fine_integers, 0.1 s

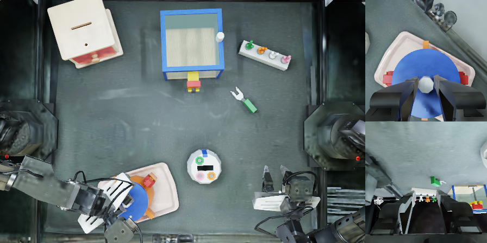R -90 -251 115, 73 2 -68, -1 100 2, 34. L -181 136 129, -32 -36 -87, -73 68 -1, 20. Camera 0 -2 870, 5 0 -100, 1 -100 0
-8972,-25085,11490,-78,23180,274,3401,-18111,13595,12913,10603,-24477,2923,1982

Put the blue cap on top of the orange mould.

-8991,-25055,11495,-79,23175,264,3450,-18085,13481,12652,10603,-24461,2942,0
